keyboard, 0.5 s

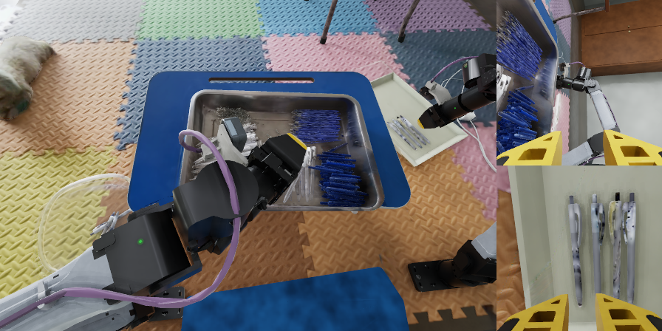R 599 606 478, -15 96 22, 89 3 46, 14. L 83 321 192, 65 17 74, 19 -98 6, 23. Camera 474, 4 89 45, 100 -5 0

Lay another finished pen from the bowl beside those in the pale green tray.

R> r2 i1 L> x1
